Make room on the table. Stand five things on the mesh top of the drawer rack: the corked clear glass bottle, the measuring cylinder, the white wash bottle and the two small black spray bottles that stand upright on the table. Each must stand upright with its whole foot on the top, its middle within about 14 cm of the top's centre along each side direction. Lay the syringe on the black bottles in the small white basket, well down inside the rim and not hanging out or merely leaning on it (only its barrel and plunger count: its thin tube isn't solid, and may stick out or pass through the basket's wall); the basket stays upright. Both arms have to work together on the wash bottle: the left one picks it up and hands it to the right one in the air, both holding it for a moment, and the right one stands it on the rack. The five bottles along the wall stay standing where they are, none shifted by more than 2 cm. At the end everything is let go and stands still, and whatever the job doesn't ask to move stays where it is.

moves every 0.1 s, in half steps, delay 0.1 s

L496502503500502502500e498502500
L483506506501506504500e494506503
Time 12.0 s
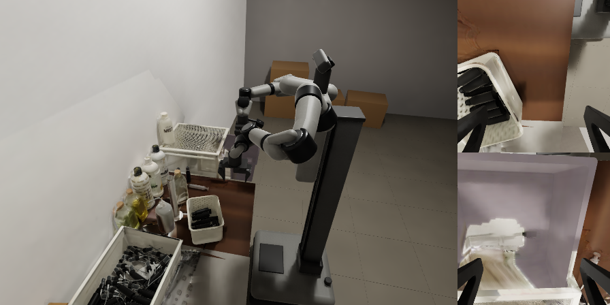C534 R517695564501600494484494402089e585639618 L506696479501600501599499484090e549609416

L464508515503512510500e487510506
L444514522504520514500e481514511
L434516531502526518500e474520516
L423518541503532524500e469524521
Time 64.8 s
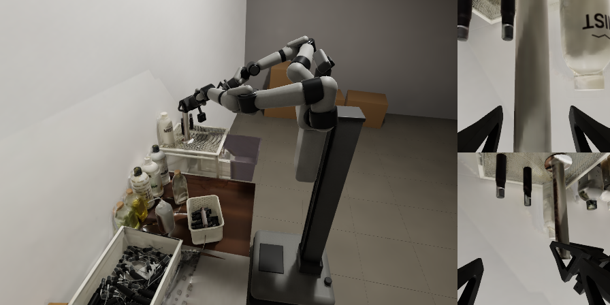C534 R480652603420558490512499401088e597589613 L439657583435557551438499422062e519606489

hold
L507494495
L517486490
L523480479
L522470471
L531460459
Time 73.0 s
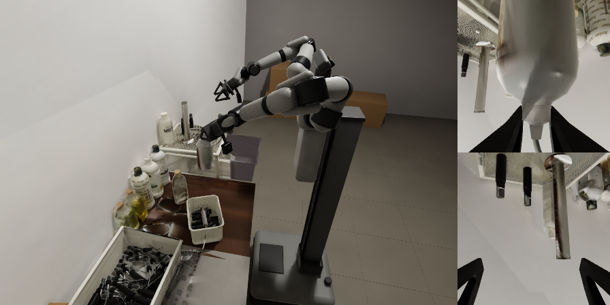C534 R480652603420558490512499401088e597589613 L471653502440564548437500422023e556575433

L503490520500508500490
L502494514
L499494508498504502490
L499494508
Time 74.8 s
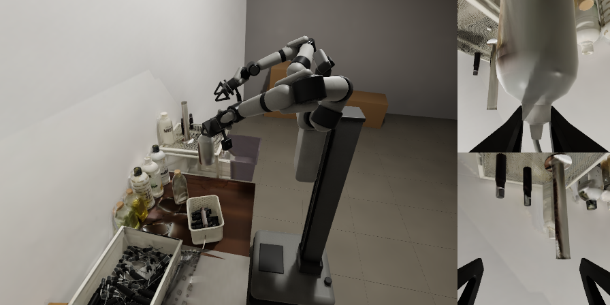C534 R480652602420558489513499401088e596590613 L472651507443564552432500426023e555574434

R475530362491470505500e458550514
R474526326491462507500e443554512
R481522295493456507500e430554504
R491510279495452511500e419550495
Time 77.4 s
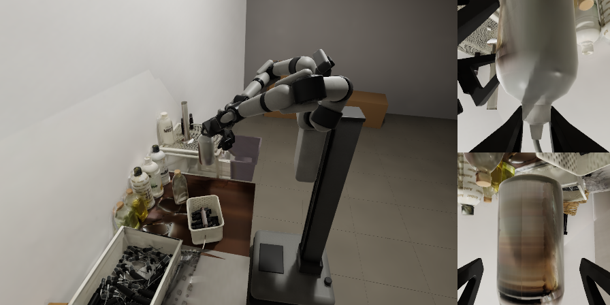C534 R478669509441550436573500432088e557615605 L472651507443564552432500426023e555574434

R490506489
R490504489
R491506491
R491506493
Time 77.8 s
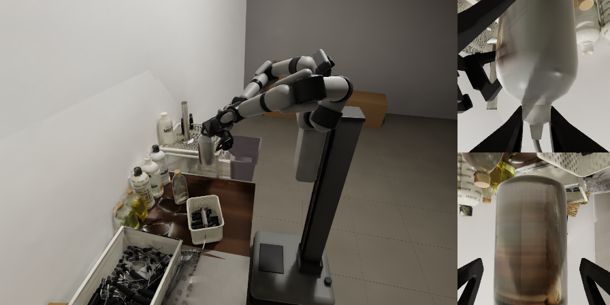C534 R476670508441550437573501432088e554616603 L472651507443564552432500426023e555574434

R493506493
R493506493
R493506495
R493506495
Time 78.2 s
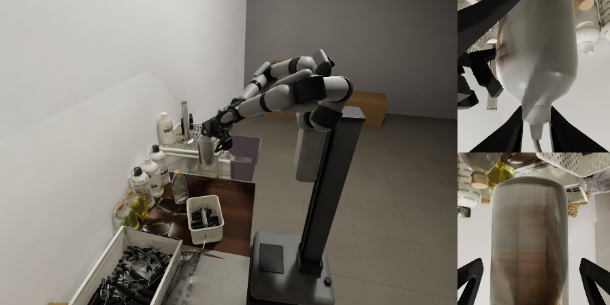C534 R476671506441550436573500432088e553617602 L472651507443564552432500426023e555574434

R491506495e491494491
R491504495e491492491
R493502493
R493502493
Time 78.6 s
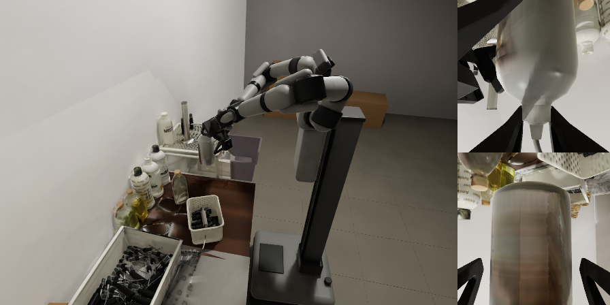C534 R474672505441550437573500432088e552617601 L472651507443564552432500426023e555574434

R491504493
R491502495
R495502497500500500460
R498502498500500500460
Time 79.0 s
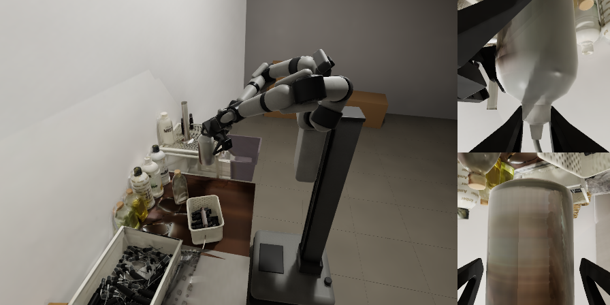C534 R473673504441550437574501432081e550617600 L472651507443564552432500426023e555574434

R498502500500500500460
R498500500498500500460
R498500500498500500460
R498502500500500500460
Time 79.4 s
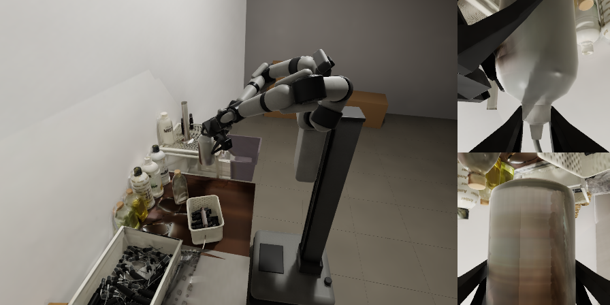C534 R473673504441550437573501432069e550617600 L472651507443564552432500426023e555574434

hold
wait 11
L500500500500502500528
L500500502500502500528
L500500500500502500523
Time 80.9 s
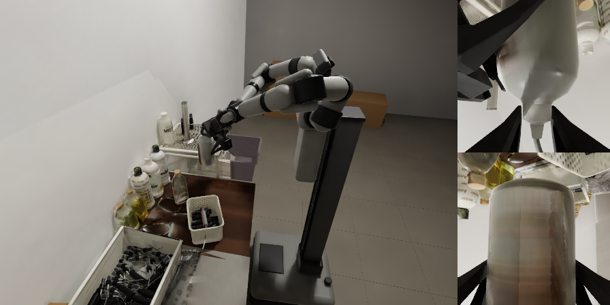C534 R473673504441550437573501432069e550617600 L472651507444564552432500426036e555574434

R505494493
R505496495
R503498495
R503498495
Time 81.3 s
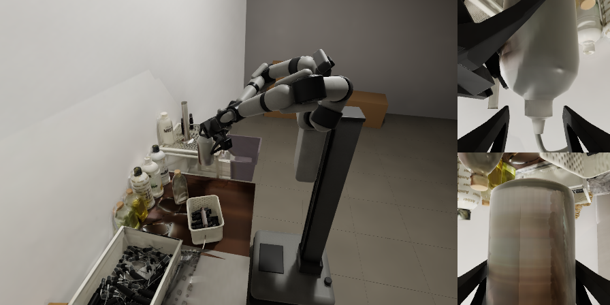C534 R472673504441550437573501432068e550618600 L472650507444564552432500427049e555574434

L511500490
L520498483
L532494469
L541494460
